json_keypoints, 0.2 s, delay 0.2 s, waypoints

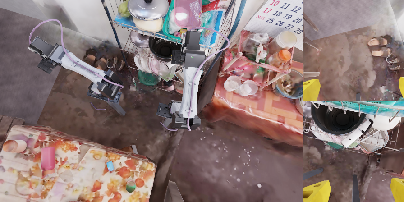R 227 -184 94, 47 11 -88, 24 -97 0, 67. L 55 475 49, 15 65 -74, 97 -23 0, 94. Camera -212 -145 868, 23 7 -97, 27 -96 0
{"right": {"points": [170.9, -197.7, 199.6, 216.7, -142.1, 94.2, 237.3, -226.6, 94.5]}, "left": {"points": [37.7, 397.2, 138.4, 111.1, 462.6, 48.9, -0.3, 488.4, 49.4]}}

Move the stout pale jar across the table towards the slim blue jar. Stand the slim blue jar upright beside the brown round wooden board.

{"right": {"points": [119.2, -110.7, 167.6, 132.2, -37.3, 64.2, 193.0, -97.7, 64.5]}, "left": {"points": [-43.4, 467.9, 117.9, -5.1, 567.8, 39.0, -117.3, 545.6, 39.3]}}
